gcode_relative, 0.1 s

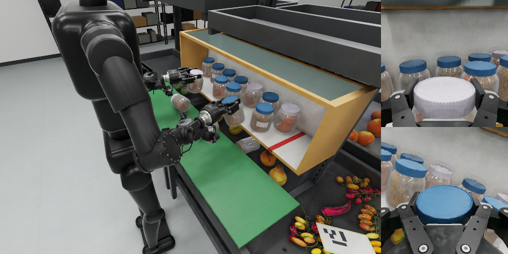R 437 -132 331, 94 34 3, 31 -88 35, 71. L 430 182 334, 99 -17 4, -16 -98 -6, 72. Camera -9 -719 769, 31 71 -63, 91 -41 -1

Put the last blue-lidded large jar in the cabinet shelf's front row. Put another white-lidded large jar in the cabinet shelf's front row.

T1 G91 G1 X8.2 Y1.9 Z1.8 A3.6 B2.0 C-2.7 S30.7
T2 G91 G1 X4.2 Y3.0 Z1.9 A-0.6 B-1.3 C1.3 S31.4
